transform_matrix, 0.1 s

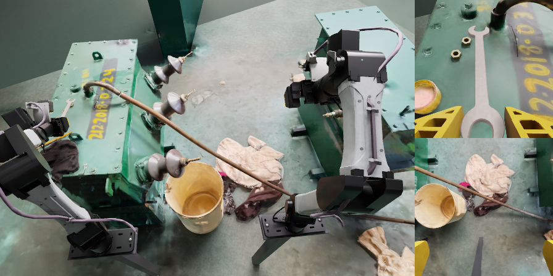R 270 -352 309, 47 -1 -88, 0 -100 1, 94. L 446 510 103, 84 -3 -54, -1 -100 3, 34. Camera -193 -22 836, 56 -4 -83, -9 -100 -2
right matrix: 0.881 -0.003 0.474 0.270 0.002 -1.000 -0.011 -0.352 0.474 0.011 -0.880 0.309; gripper: 0.094
left matrix: 0.545 -0.015 0.838 0.446 0.013 -1.000 -0.026 0.510 0.838 0.025 -0.545 0.103; gripper: 0.034

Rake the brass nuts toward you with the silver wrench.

right matrix: 0.880 -0.003 0.474 0.270 0.002 -1.000 -0.011 -0.352 0.474 0.011 -0.880 0.309
left matrix: 0.521 -0.041 0.853 0.440 -0.005 -0.999 -0.045 0.508 0.854 0.019 -0.520 0.114; gripper: 0.023
